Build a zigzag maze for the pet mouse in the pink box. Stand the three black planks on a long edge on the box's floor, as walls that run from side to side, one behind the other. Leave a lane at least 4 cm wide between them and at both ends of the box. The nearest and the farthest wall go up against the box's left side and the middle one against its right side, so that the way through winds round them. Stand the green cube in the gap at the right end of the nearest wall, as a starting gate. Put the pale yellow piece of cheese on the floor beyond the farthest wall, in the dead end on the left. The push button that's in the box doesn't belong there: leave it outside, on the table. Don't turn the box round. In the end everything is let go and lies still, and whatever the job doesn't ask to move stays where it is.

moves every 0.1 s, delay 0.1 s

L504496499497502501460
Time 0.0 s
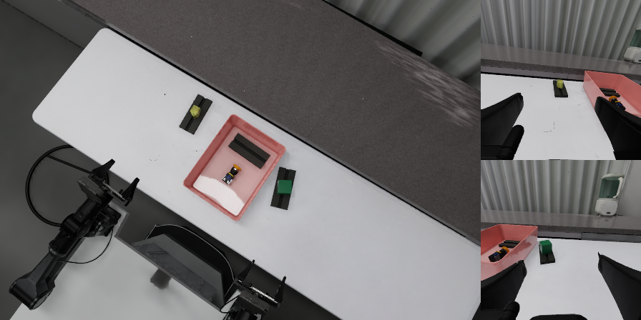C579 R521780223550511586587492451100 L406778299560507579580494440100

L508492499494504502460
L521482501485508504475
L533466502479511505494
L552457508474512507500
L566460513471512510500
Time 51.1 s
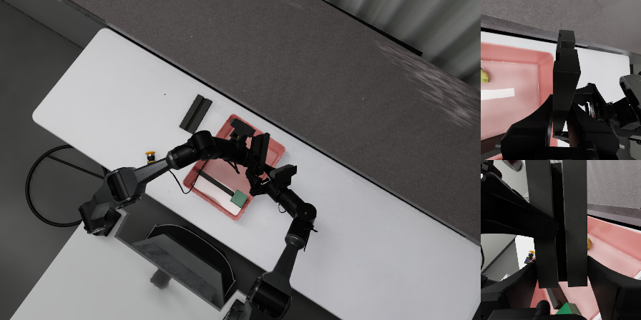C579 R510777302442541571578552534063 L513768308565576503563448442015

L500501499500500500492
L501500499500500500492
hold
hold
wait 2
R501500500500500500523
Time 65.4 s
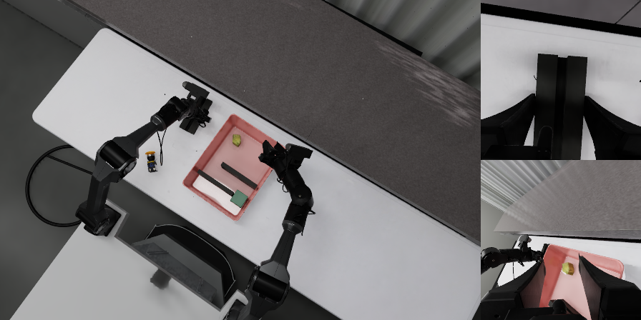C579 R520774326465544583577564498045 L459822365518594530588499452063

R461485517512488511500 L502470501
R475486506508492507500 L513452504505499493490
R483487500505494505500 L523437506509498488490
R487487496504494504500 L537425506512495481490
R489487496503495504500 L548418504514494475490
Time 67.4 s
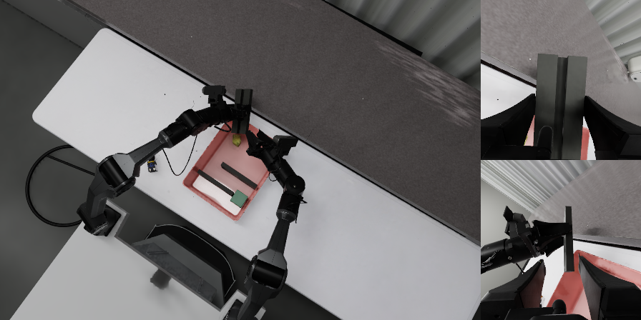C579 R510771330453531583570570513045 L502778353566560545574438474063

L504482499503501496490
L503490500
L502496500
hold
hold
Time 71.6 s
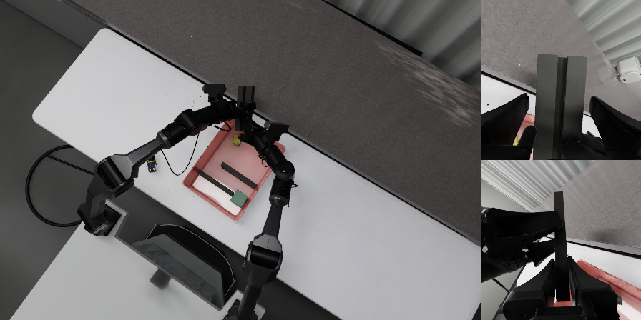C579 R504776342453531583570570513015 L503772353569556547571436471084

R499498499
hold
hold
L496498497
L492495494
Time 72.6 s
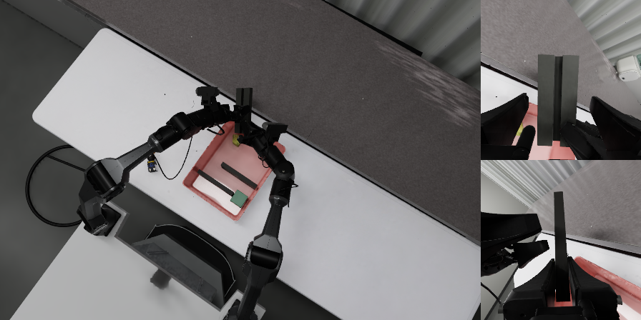C579 R503777340451536580575564517015 L497768349569556546571436472085

R515510473506478462490 L469491514504497503500
R520515470505476460490 L458497518507498508500
R523519468504475459490 L449502518509499513500
R520523470503475464490 L456506512507501513500
R517525473501476468490 L467508508505501512500
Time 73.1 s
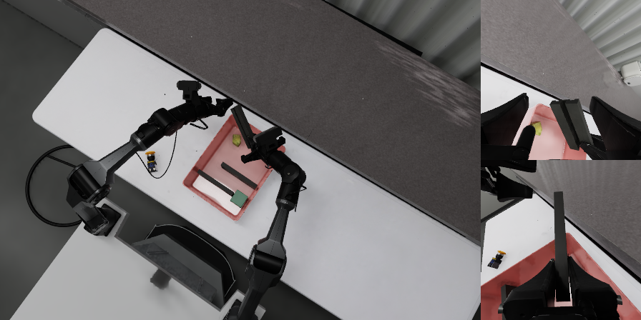C579 R506781328450557565585520548015 L482763355564556553576442470085

R508529478499478476490 L482509504503501508500
R501533482497480481490 L493509501501501505500
R494532487497482487490 L498509500500501504500
R489532490496484491490 L500508501500501503500
R487530493497487494490 L500508501
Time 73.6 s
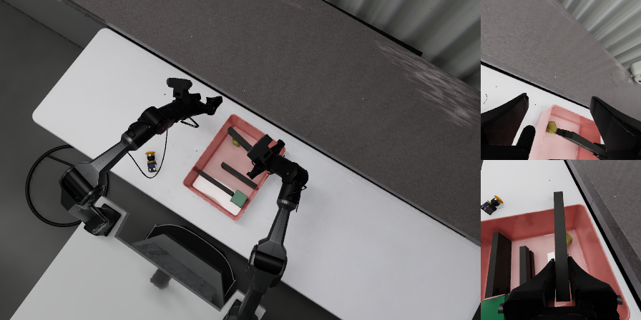C579 R507790318451573548569498572015 L476763356561558554579448467085

R488526494497489496490 L500508501
R493520496497493498490 L500507501
R497517498497497499490 L500507501
R500514499 L500506501
R501512500 L500506501
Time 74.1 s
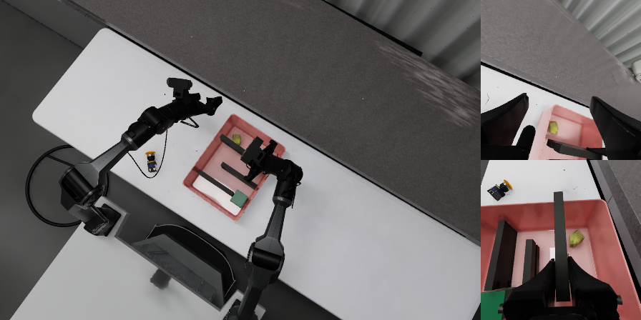C579 R502794316449575542561497580015 L476764356560558554579449466085

R501512501 L500505501
R501512500 L500503500
R501511500
R501508500
R500505500
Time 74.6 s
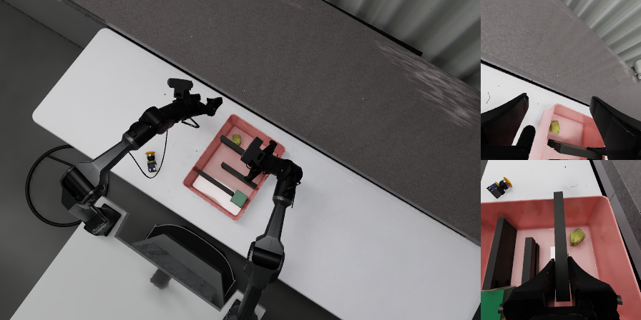C579 R502796316449576540560498580015 L476765356560560554580450467085

R500502500
hold
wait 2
R500507502499500500490
R499514504498499500490
R499527505
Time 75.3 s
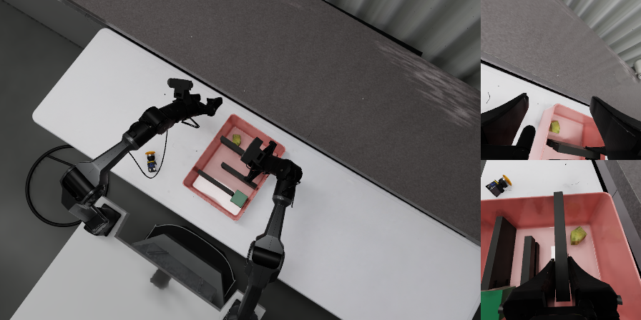C579 R502799316449576539560499580015 L476765356560560554580450467085

R499534505498498500490
R499531504
R498526503
R497515503
R495506504
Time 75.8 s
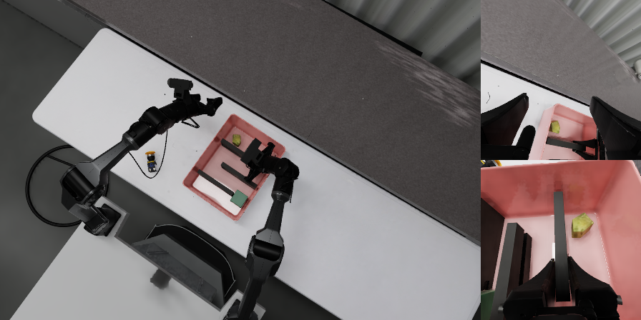C579 R503812317449578537559500581015 L476765356560560554580450467085

R495500502
R496500501
R497500500
R497500500
R497500500
R497500500
R497500500
R498500500
R498500500
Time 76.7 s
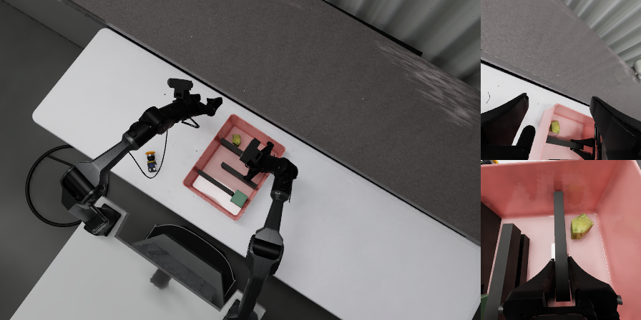C579 R502813318449578537559500581015 L476765356560560554580450467085

hold
hold
hold
R499500500500500500524
R499500500500500500524
R500500500500500500517
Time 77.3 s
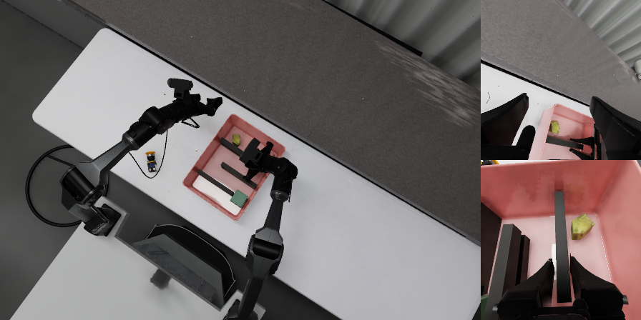C579 R501813318448577537558500581036 L476765356560560554580450467085

R502498500
R504498500
R504498500
R503498500
R504493499
R505487497
R507481495
R508475494
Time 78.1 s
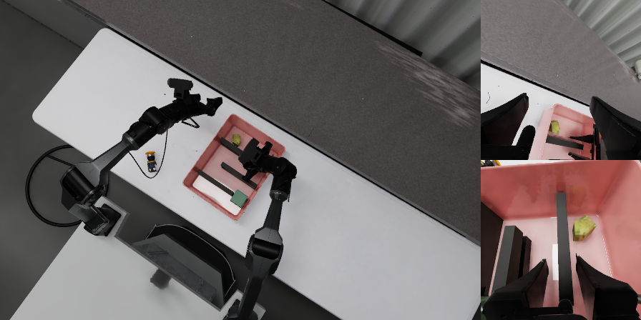C579 R501811318448577537558500581038 L476765356560560554580450467085

R510472495500501499500
R512472495500502498500
R520469496501507497500
R527466496501511497500
R538466492499519497500
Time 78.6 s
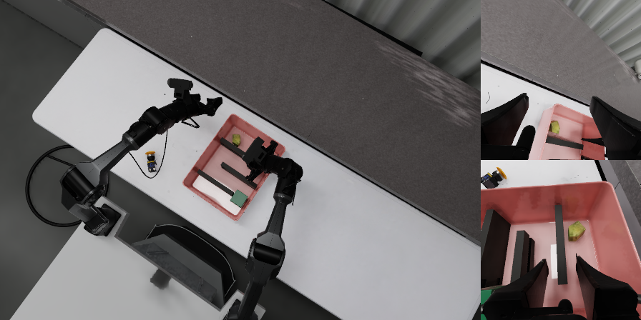C579 R506799317451577541562497578038 L476765356560560554580450467085

R545469488497524497500
R551476481495529497500
R554482477494533497500
R555488472494534497500
R554492469494535497500
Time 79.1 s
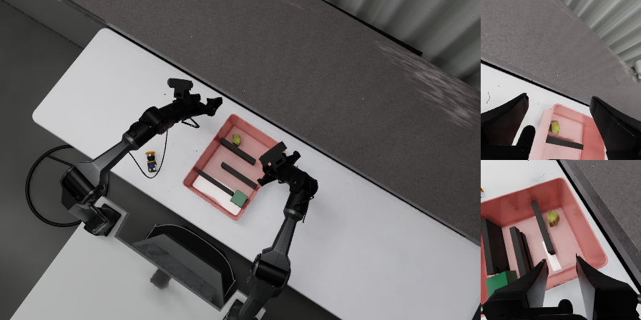C579 R522788309468581549584500555038 L476765356560560554580450467085

R551494467496533497500
R548496467497532497500
R539498474498525497500
R531501481498519497500
R521503491499511496500
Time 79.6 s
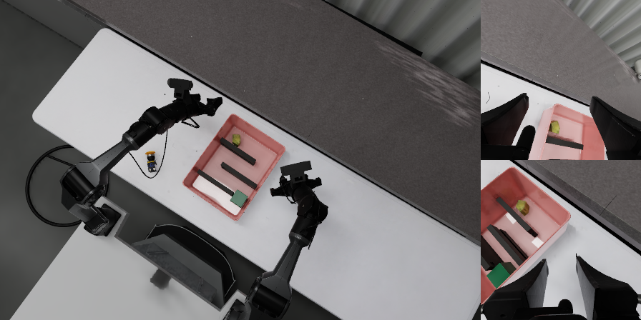C579 R539784295490585553599502515038 L476765356560560554580450467085

R515505497500506496500
R512506501500503496500
R511506502500503496500
R511506502500502496500
R511506502500502496500
